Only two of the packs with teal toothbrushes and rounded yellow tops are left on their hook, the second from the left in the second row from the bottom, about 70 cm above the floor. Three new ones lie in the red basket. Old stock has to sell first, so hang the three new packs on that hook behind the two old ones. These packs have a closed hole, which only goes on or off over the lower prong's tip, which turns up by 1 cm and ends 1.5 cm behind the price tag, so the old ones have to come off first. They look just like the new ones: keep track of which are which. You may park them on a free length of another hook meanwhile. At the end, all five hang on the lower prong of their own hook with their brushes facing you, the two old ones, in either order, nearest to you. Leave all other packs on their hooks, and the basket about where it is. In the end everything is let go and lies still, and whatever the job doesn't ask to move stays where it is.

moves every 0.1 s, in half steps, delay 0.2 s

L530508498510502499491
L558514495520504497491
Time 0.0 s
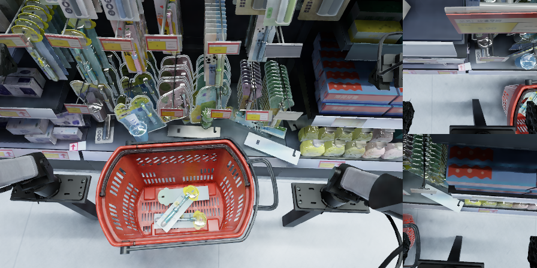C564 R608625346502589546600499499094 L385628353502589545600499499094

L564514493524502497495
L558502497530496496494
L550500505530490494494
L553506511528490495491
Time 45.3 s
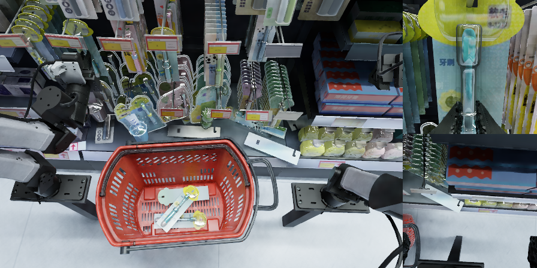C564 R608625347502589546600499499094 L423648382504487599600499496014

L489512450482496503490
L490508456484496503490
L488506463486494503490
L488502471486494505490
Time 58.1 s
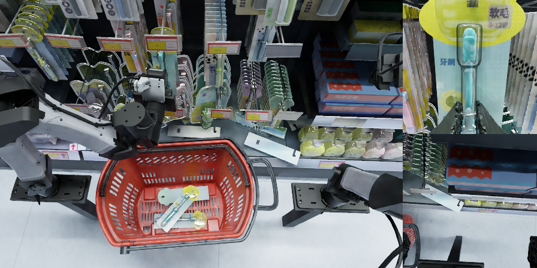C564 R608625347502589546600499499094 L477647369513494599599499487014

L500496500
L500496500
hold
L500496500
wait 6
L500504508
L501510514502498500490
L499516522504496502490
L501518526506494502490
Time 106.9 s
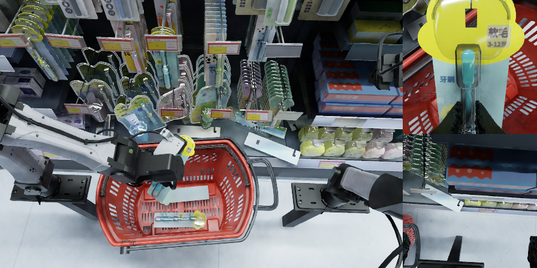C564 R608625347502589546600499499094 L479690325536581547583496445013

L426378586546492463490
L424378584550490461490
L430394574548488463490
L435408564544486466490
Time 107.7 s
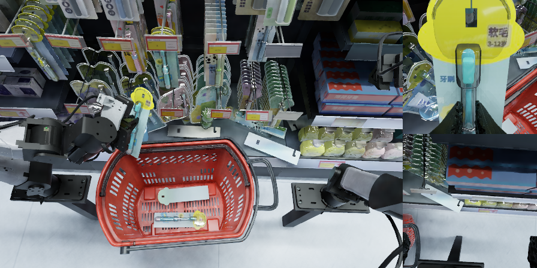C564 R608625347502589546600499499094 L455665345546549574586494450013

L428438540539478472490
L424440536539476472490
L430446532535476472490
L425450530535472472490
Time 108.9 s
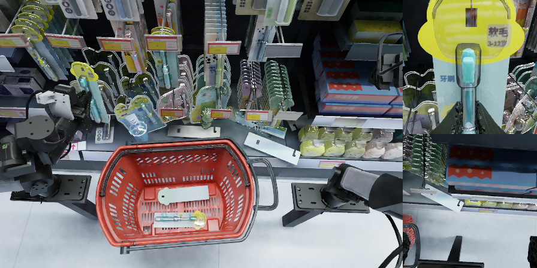C564 R608625347502589546600499499094 L426655357523512597597496477013

L491474523504486498490
L491464523506486494490
L495448520507488490490
L497442520509488487490
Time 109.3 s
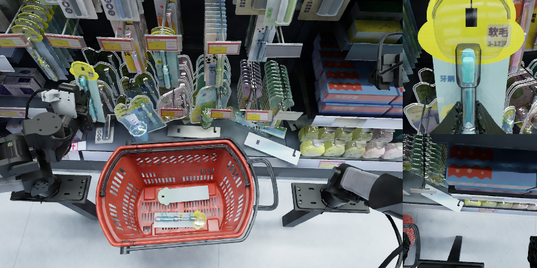C564 R608625347502589546600499499094 L424659360515518597598506484013

L497442516511490483490
L497448512511492481490
L496448508513494479490
L498448506513496479490
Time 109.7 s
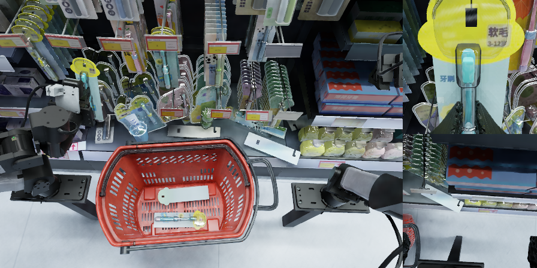C564 R608625347502589546600499499094 L424658362511520597599509487013

L498450506513496479490
L498450506513496479490
L498450506513496479490
L498450506513496479490
L498450506513496479490
L498454504513496481490
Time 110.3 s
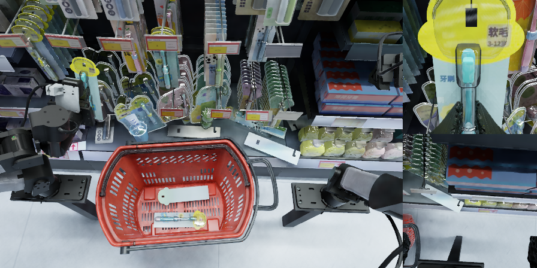C564 R608625347502589546600499499094 L424657362511519598599509487013

L498464502511498483490
L498476500507498490490
L500482500506500492490
L500488500504500494490
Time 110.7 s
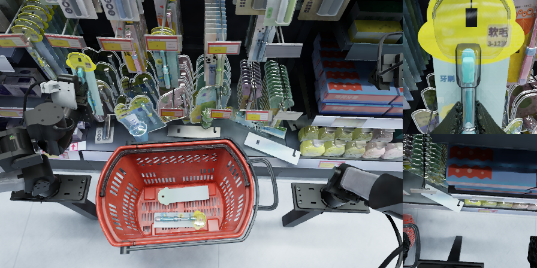C564 R608625347502589546600499499094 L424653363511515598599503489013

L502488500504500494490
L502488500504500494490
L500488500504500494490
L502488500504500494490
L502490500504500494490
L502490500504500494490
L502490500
L502492500
L502492500
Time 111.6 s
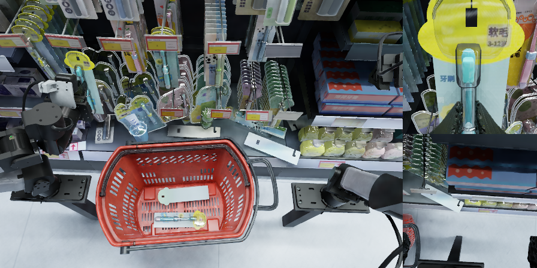C564 R608625347502589546600499499094 L424653363510514599599503490013

L502492500
L502492500
L502492500
L502494500
L502496500
hold
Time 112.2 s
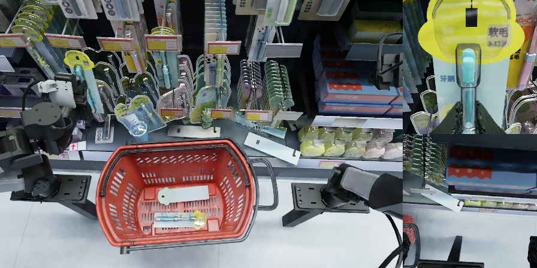C564 R608625347502589546600499499094 L424652363510513599599501490013

hold
hold
hold
L500492504500498500490
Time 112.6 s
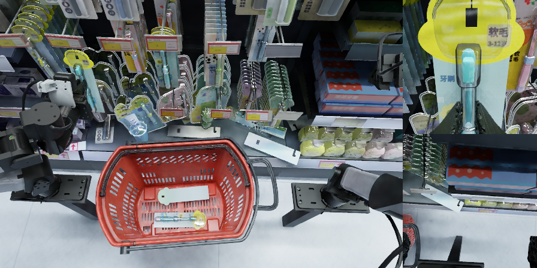C564 R608625347502589546600499499094 L424651363510513599599500490013

L500486508500496502490
L499474510500494498490
L497470512502494498490
L495466512502494496490
L495468512502494496490
L497472512500494498490
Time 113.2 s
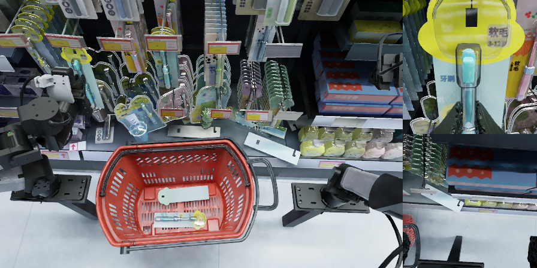C564 R608625347502589546600499499094 L424646364508511599600499492013

L499480512500494500490
L498492508
L498500506
hold
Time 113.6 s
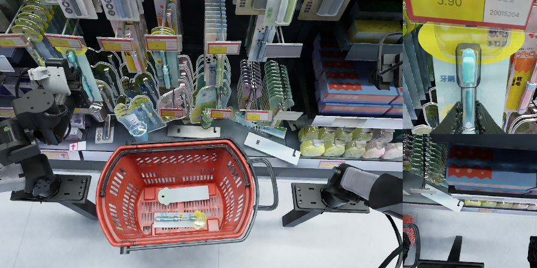C564 R608625347502589546600499499094 L423642366505510599600497495013

hold
hold
hold
L500500504
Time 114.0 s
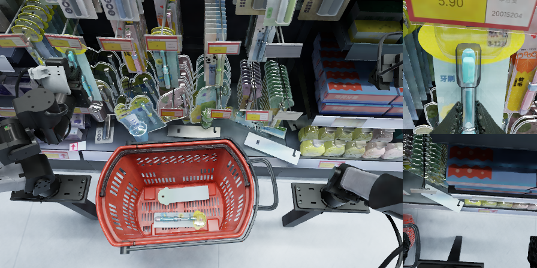C564 R608625347502589546600499499094 L423642366504510599600497496013

L500498504498498502490
L502498506
L502498508498498502490
L500502508498496504490
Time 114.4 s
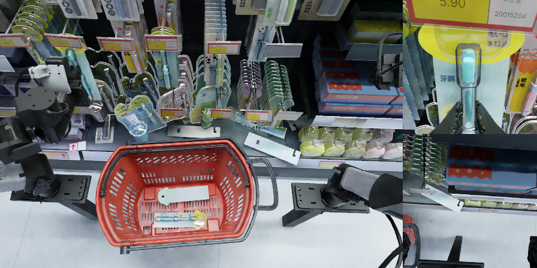C564 R608625347502589546600499499094 L423642367503510599600498497013

L500502508
L501500510498496504490
L497500512496494504490
L498498508
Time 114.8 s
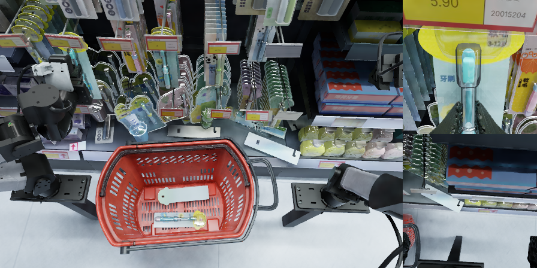C564 R608625347502589546600499499094 L423642369500512599600501499013

hold
hold
hold
hold
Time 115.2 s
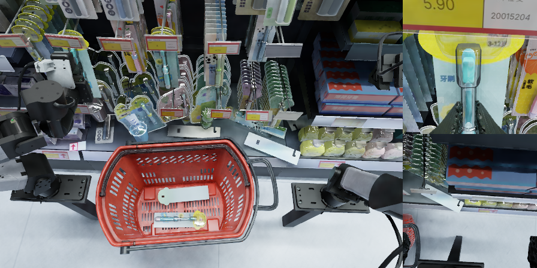C564 R608625347502589546600499499094 L423642369499513599600502500013

hold
L498506506504500498490
L499512514508502498490
L499518522512502497490
L503520526514504495490
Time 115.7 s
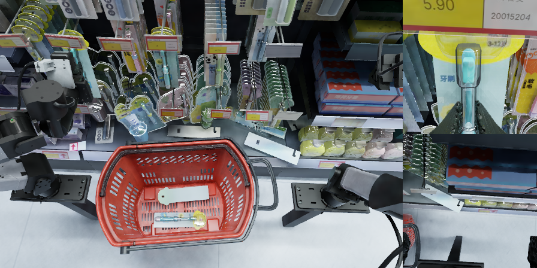C564 R608625347502589546600499499094 L422643370498513599600503501013

L505520528516504495490
L506520530518506495490
L506522534520508497490
L506518536520508497490
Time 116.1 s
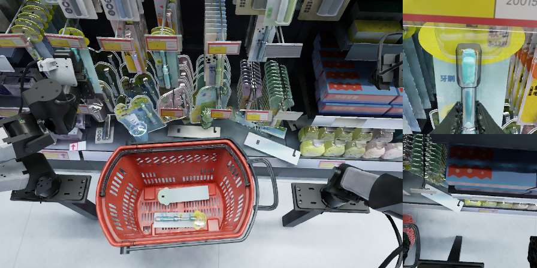C564 R608625347502589546600499499094 L422645375498507600600502501013

L508512534522510495490
L508512530520510497490
L507514516514510499490
L506516504510510501490
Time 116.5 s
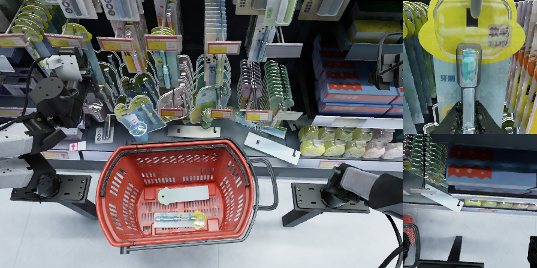C564 R608625347502589546600499499094 L423646382498499600600499502013

L506516496506510502520
L504518494502508502520
L504520492500508504516
L506524492498508504500
